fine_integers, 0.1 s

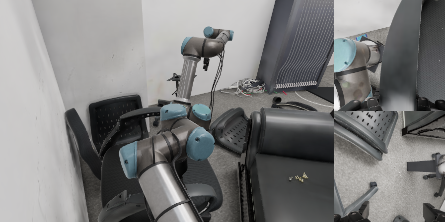R 25 -1040 551, 5 53 -85, 11 84 53, 88. L 32 235 656, -10 22 -97, 42 -87 -24, 51. Camera -29 683 1322, 17 -80 -57, -98 -21 0
2477,-103996,55084,1837,29942,8645,8760,3216,23499,65607,-28281,-6497,777,5090

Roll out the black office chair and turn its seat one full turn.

2485,-103975,55072,1839,29944,8645,8760,5461,24342,65507,-28540,-5129,608,1055
